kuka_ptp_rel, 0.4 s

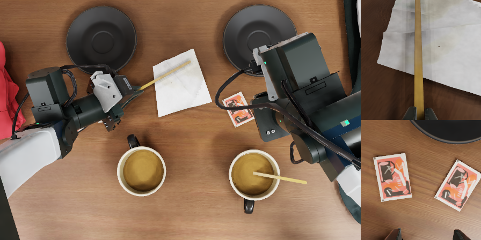R joints 25 101 82 -56 2 6, 347 -89 152, 24 7 -97, 32 -95 1, 34. L joints 9 120 49 12 53 52, 395 174 18, 43 -75 -50, -86 -51 3, 8. Camera 265 32 718, 10 7 -99, 1 -100 -6

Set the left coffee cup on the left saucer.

R: GRIP(34.3)
L: PTP_REL {A1 -0.44, A2 -7.58, A3 -1.76, A4 -4.51, A5 -1.78, A6 -0.92}
L: GRIP(21.7)
